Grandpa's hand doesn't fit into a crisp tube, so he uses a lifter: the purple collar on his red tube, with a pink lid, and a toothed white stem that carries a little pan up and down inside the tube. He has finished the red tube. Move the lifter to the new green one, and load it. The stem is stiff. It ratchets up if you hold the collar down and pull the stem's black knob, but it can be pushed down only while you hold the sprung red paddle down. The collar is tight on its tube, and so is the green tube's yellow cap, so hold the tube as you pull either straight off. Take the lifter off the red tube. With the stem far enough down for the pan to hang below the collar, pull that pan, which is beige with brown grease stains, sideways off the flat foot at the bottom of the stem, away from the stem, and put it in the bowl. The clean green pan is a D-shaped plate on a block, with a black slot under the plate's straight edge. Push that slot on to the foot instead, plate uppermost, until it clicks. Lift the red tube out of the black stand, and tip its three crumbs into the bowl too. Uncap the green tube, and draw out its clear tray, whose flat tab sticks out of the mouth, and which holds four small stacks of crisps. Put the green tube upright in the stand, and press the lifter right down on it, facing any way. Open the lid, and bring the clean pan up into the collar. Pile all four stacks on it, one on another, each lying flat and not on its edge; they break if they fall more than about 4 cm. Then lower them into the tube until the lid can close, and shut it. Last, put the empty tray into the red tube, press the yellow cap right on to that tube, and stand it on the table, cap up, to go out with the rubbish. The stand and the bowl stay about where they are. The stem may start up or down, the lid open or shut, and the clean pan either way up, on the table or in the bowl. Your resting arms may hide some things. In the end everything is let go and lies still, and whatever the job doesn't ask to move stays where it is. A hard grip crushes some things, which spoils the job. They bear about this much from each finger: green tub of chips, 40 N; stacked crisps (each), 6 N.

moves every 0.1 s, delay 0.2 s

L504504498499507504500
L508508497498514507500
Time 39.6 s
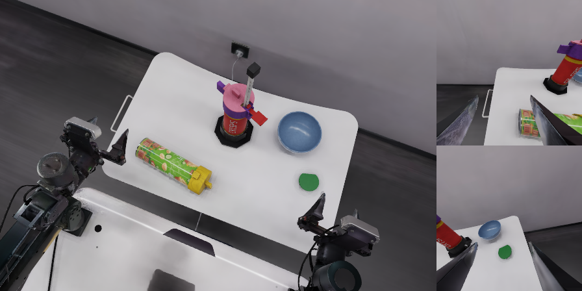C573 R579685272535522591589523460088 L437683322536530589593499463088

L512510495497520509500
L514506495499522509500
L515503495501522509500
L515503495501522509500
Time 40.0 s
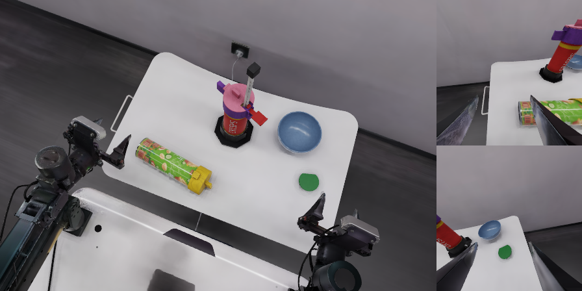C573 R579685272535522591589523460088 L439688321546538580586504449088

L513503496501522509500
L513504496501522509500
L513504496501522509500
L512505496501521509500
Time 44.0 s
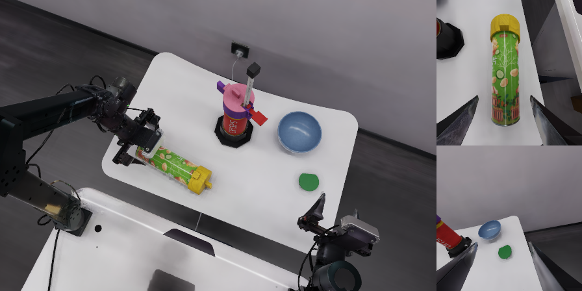C573 R579685272535522591589523460088 L459710309544587476450501413088

R475488516501485500492 L516526495
R479488513503487499495 L511515498
R478486513502487499500 L510514498
R473485516500484500500 L512519496
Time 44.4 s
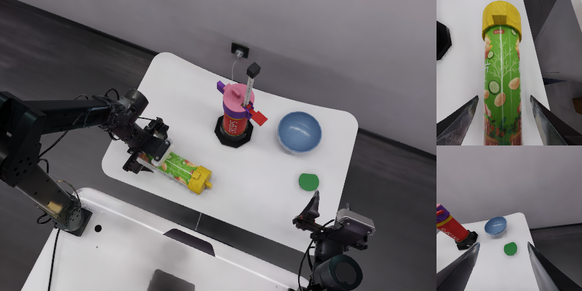C573 R574684276525526593592523469081 L464719306543587475449500414088

R478486513501487500500 L509515496
R477486513501487500492 L505506500
R470488515500485500492 L502501502
R474488513501487500500
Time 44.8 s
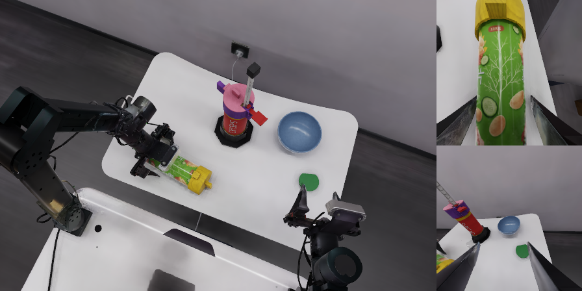C573 R565681281509527596596524485078 L467725305544587475449501414088

R474489512502487500500 L499501500500499500460
R469489513502486501500 L500501500500500500460
R470490512502486501500 L500501500500500500460
R470490512503487501492 L500501500500500500460
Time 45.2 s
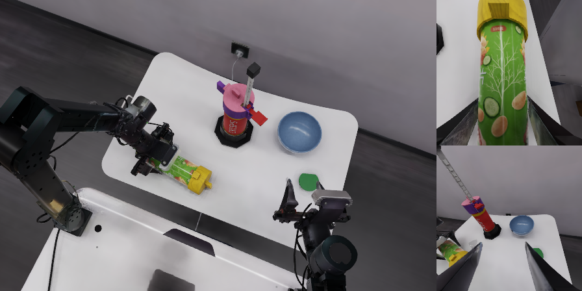C573 R554679286492529595597525501072 L467725305544587476450501414071

R466492513503486501492 L500501500500499500460
R467492512503487501500 L500500501500499500460
R467492511504487502500 L500501501
R464494511504486502500
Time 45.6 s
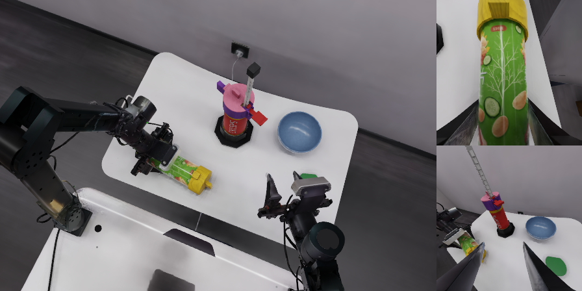C573 R541679291474529592595526518065 L467725305544586476450501413068

R463494511504486502500
R463494511505487503487
R462496511505487503487
R461497511505487503493
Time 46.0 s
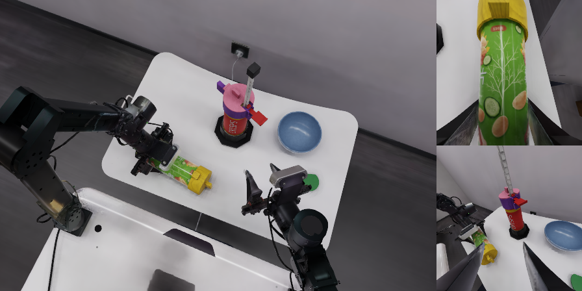C573 R527680295458527587590528534062 L467725305544586476450501413068

R461498511506487503500 L500492501
R462500510506488503500 L499483501
R462500509506488503500 L499476500
R462501509507488503491 L495477504
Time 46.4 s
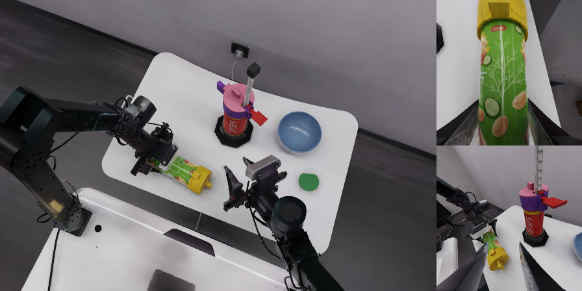C573 R512682299444524579582529549052 L467724305543587476450501413068

R462503510508488503491 L488482509499499499490
R463504509508488502500 L485484512
R464504510508488502500 L484486514499500499490
R465506511508488502500 L483488515499500499490
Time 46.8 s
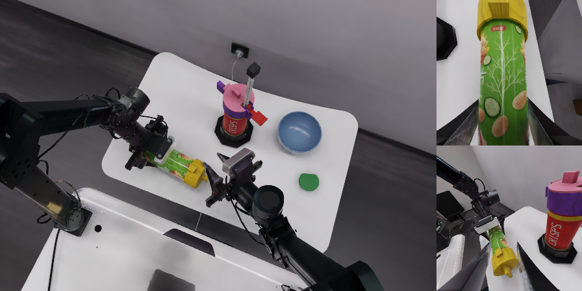C573 R498686302432518571573528562044 L464717308543587478452501412068

R466508511508488502500 L482490515499499499490
R467510513509488501492 L481491514
R469511515510487501492 L481491515499500499490
R471512515510488501500 L482491515
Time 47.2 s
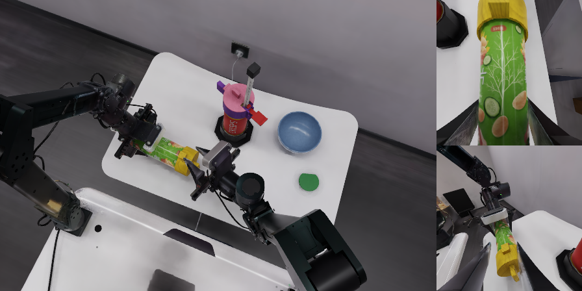C573 R484690308422512562562524574042 L457714316544588480455502411068

R477512519511488500500 L482491515499500499490
R482512524511489500500 L481491515499499499490
R485513525511489499500 L481491514
R492512528510490499500 L482491514499499499490
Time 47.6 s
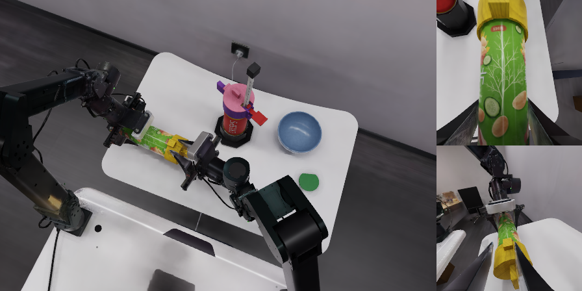C573 R473696315413505550550516585036 L449712324544588481457502410068

R497511530510491498500 L482491514
R501513532509492498500 L482490514498499499490
R503512521505496498500 L482489513
R502509507 L484488511497500498490
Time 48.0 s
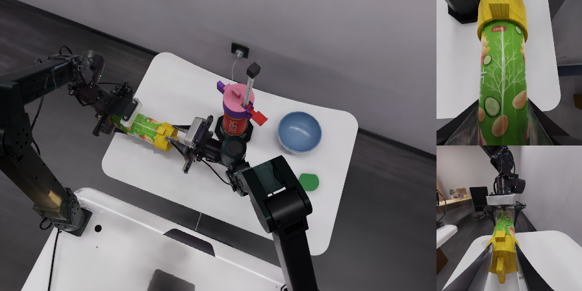C573 R469699327408498538538503592036 L441710332543589484460503408068

R498502499 L486489511498499498490
R497499498 L492492505
R498500498 L494494503
L494493503
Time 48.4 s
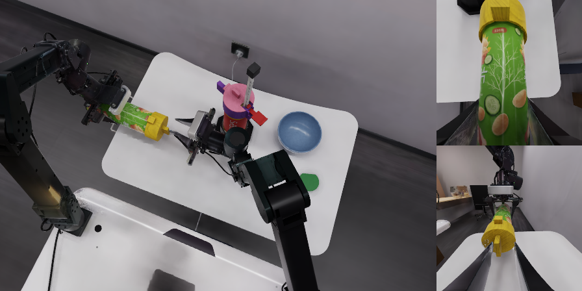C573 R470701331407498537537500593036 L434708339544589484462502408068

L492493505499500499490
L494494503
L495494501
L496494501499500498490
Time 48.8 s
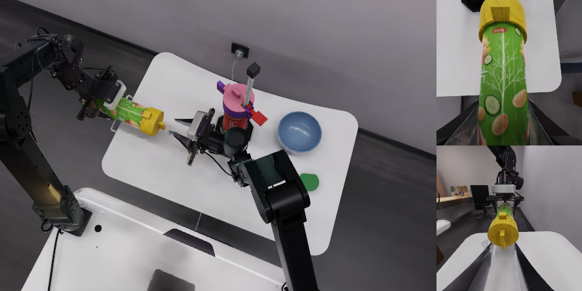C573 R470701331407498537537500593036 L431707342544589484462502407068

L496494501
L497494502
L498494501498500499490
L500495498
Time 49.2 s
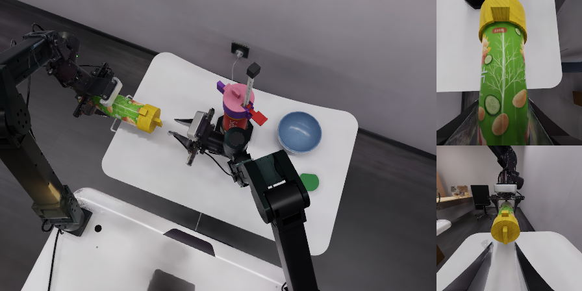C573 R470701331407499537537500593036 L429706343544589485463503407068

L501496496
L501496496
L501496496
L501496496
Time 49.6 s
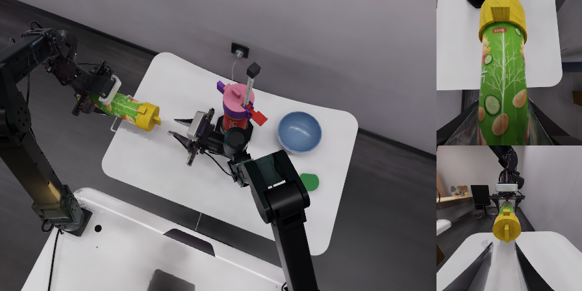C573 R470701331407499537537500593036 L428706344544589485463502407068

L501496496
L501496496
L502496498
L502497499
L502498500
L502498500
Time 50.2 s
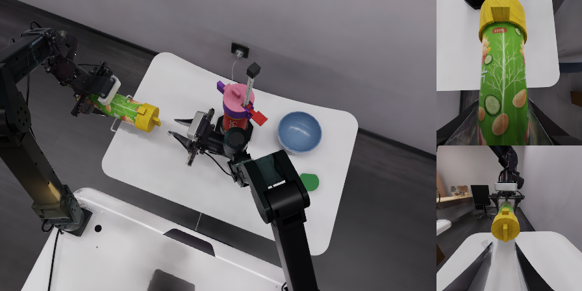C573 R470701330407499537537500593036 L428705343544588483463501407068

L502498500
L502498500
L502498500
L502498500
L502498500
L501499500
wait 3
R491505505501500503500
R483511509502500507500
R479509509501500506500
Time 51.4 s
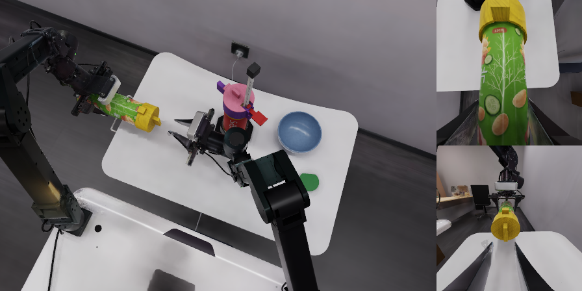C573 R470702331407498536536500593036 L429705343544588483463501407068

R480501509501501504500
R481494511
R481498511
R489502507
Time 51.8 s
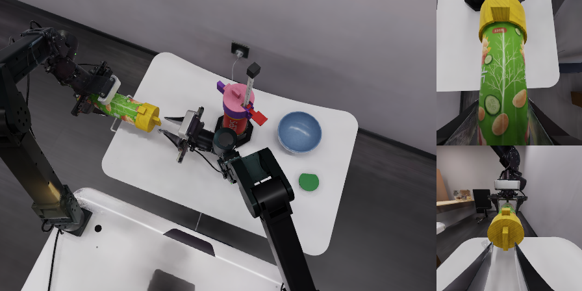C573 R461703334407492535535499594036 L429705343545588483463501407068

R497502504
R501502503499501500464
R502501503499501500464
R502501503499501500479
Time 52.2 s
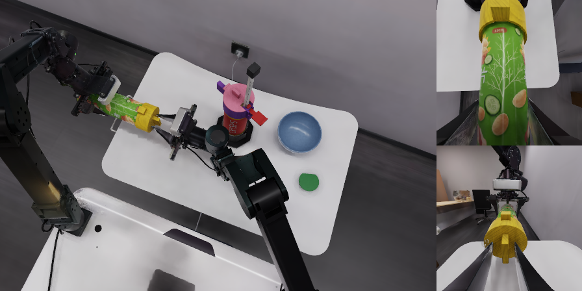C573 R457703335407492535535499594029 L429705343545588483463501407068

R501501502499501500490
R501501502499501500490
R501501502499501500490
R501501502
R501501502
R501501502
R501501502
R501501501
hold
R503501501 L499500501
R505502501 L498500501501500501490
R508503500 L496501501
R511503499 L495501502501500502490
R513503499 L495501503
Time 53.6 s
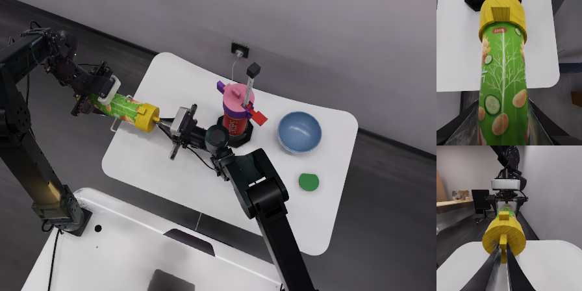C573 R458703335407492536536500593010 L429705343545588483462501407068

R514502498 L495501503
R514500497 L496500502
R514499496 L497500502
R513496496 L498500500500500501490
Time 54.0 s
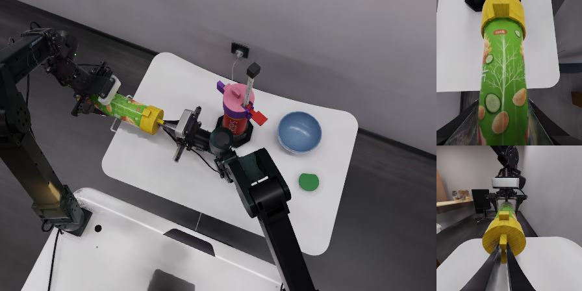C573 R461705334407493536536501593010 L429705343545588483463501407068

R510492495503500501490 L500501499
R507490495504499501490
R507491496503499501490
R507491497503499501490 L501500499500501500490
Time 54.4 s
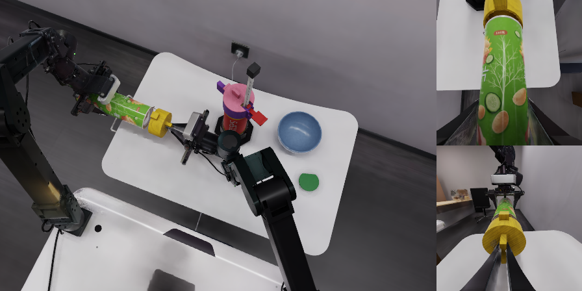C573 R466707333407494537537503593010 L428705344545588484463502407068

R507492497503499501490
R507492497503499501490
R506492497503499501490
R503491498504500502490
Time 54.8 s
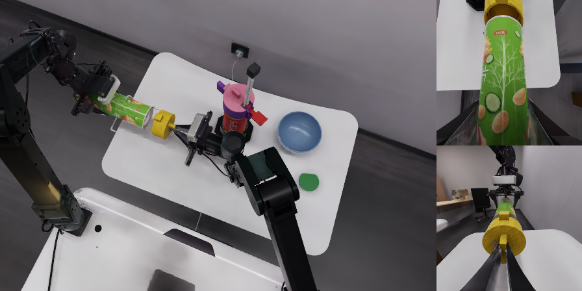C573 R469707332407494537537503593010 L429705344545588484463502407068

R501491499503500502490
R500492500503500501490
R500494499
R500494499
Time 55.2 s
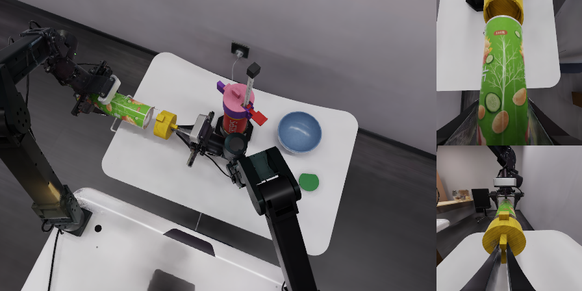C573 R470706331407493537537502593010 L429705344545588484463502407068

R500494500
R500494500
R499494500
R500493500
R499494500
R500494500
R500494500
R500494500
R499492485505501495490
R499490471507502489490
R497490471507502488490
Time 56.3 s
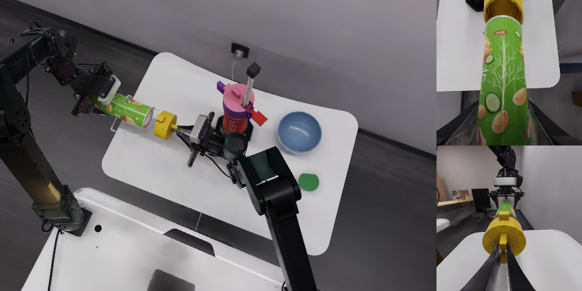C573 R470707330407494537537501593010 L429705344545588484463502407068

R500492472508502486490
R503496470508503482490
R504495471510501480490
R505496474510499479490
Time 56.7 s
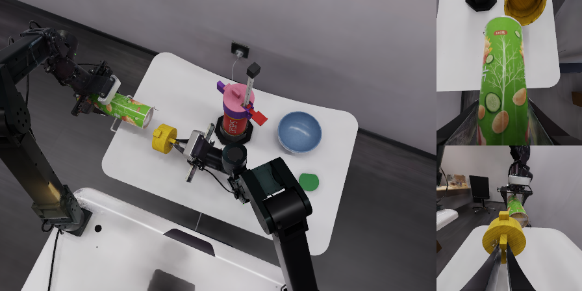C573 R470703318408507539538489592010 L429705344545588484463502407068

R508499480509498479490
R508501482509496479490
R510503483508494479490
R511503484507493479490
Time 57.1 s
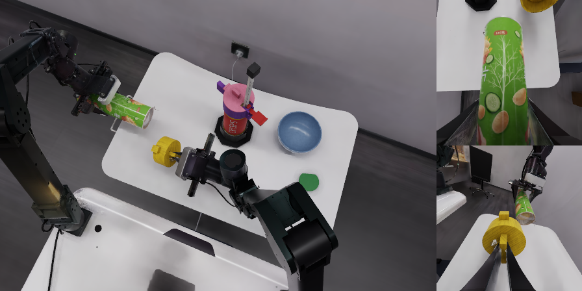C573 R473701309412526539531469590010 L429705344545588484463502407068

R512503487507493479490
R512504488507492480490
R512503489507490480490
R512502490507489481490
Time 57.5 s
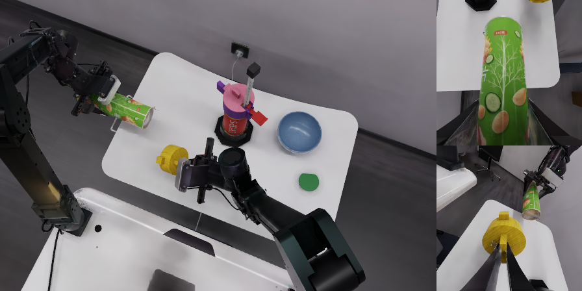C573 R477701303418545536514455588010 L429705344545588484463502407068

R513503491507488481490
R515504492507488481490
R516503493506488482490
R516503494505487482490
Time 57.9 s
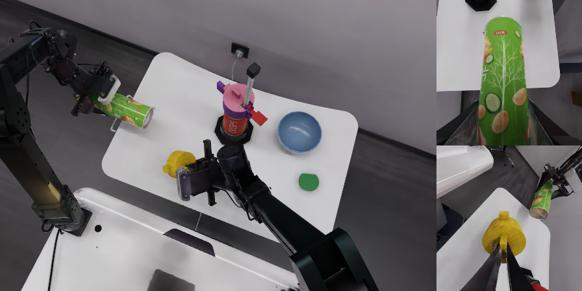C573 R481702300427561530490447584010 L429705344545588484463502407068

R516504494505486482490
R516504493505485483490
R516505493504485483490
R516504494504485484490
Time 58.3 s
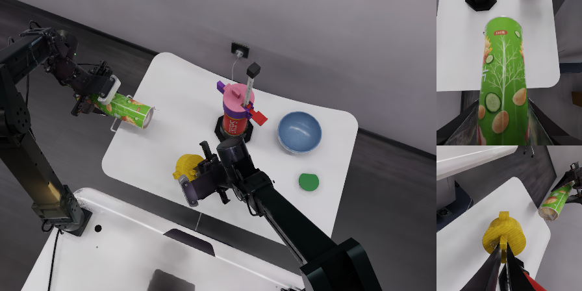C573 R487703298438574524465446577010 L429705344545588484463502407068

R516505493503484484490
R517507492502484484490
R517508492502483484490
R518509492501483484490
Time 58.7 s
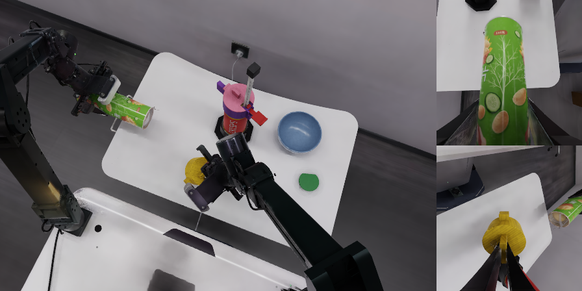C573 R492704296450585518441451565010 L429705344545588484463502407068

R517509491501483484490
R517509490500483484490
R516509489500482484490
R516510488499482485490
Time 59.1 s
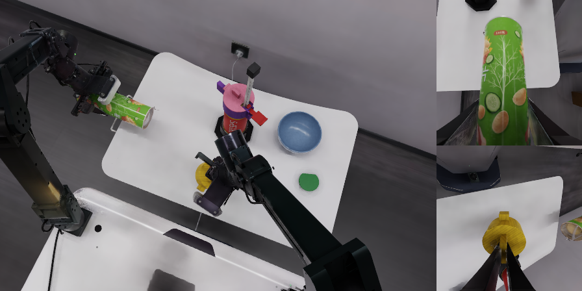C573 R498707293464593512421463549010 L429705343545588484463502407068

R516511487498482485490
R516512486497482485490
R515512484497482485490
R515512483496481485490
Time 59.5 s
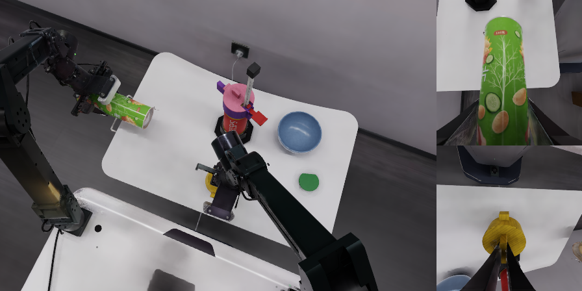C573 R504711289480598506407479531010 L429705343545588484463502407068

R513515485496484487490
R511517488497489490490
R508516491498492493490
R505511494498494495490
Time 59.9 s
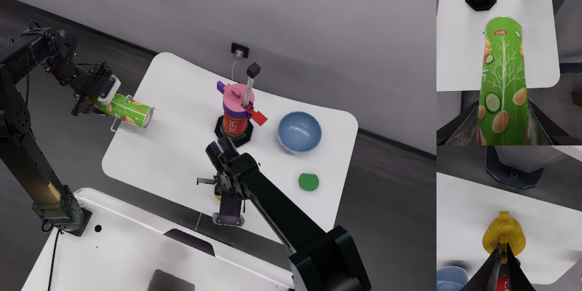C573 R509716284496600501401495511010 L429705343545588484463502407068

R503509496498497497490
R502509496
R502510496
R502511496
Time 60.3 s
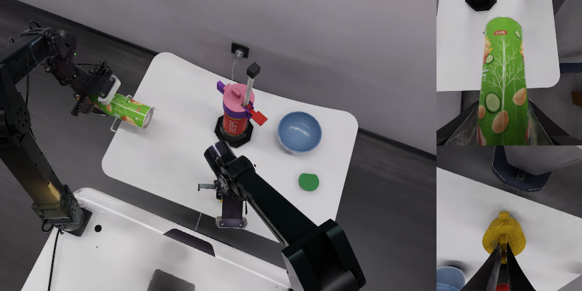C573 R510719283500600500400500506010 L429705343545588484463502407068

R502511497
R502509497
R502506497
R502504496
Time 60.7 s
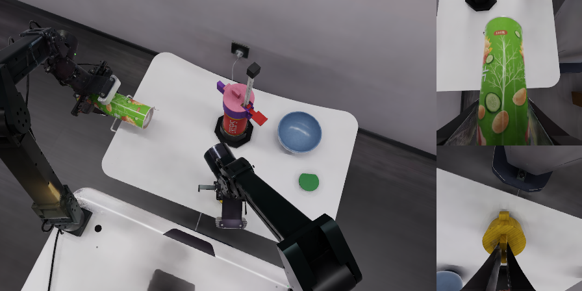C573 R510723283500600500400500506010 L429705343545588484463502407068

R503503496498499499526
R503502496498499499526
R503502496498499499519
R502502496
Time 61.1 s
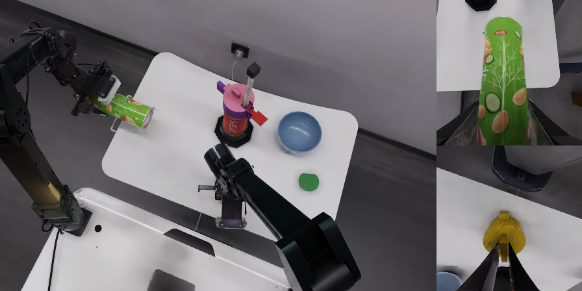C573 R510723283500600501400500505024 L429705343545588484463502407068

R502502496
R503502496
R503502496
R502502496
R502502496
R502502496
R502502496
R502502496
R502502497
R501502498
R501501498
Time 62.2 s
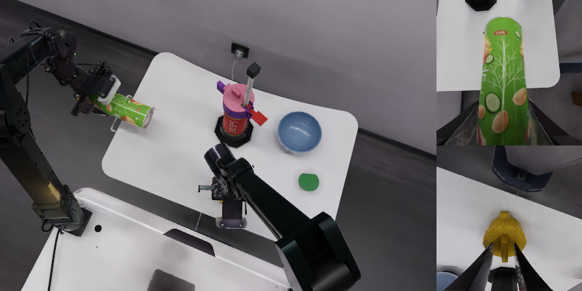C573 R510723283500600500400500505035 L429705343545588484463502407068

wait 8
R498477501500501501500
R496454502501501502500
R483457510503502509500
R473476514503504515500
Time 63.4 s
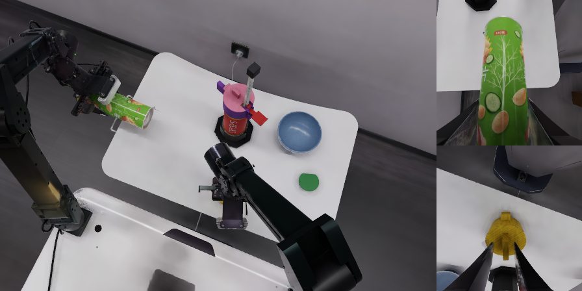C573 R510719283500600500400500505035 L429705343545588484463502407068

R477492511502503513500
R474493516504504515500
R470492520505504518500
R466491524506505522500
